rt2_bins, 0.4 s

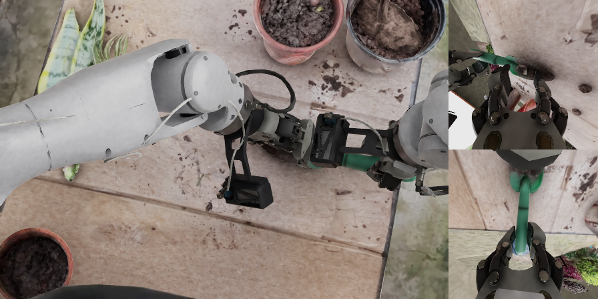R 425 -176 59, -7 16 -98, 100 4 -6, 23. L 430 -53 37, 1 -64 -77, -1 77 -64, 45. Camera 202 -6 1024, 19 5 -98, 25 -97 0

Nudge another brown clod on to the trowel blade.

0 125 132 133 136 128 127 255 127 164 136 128 128 128 160
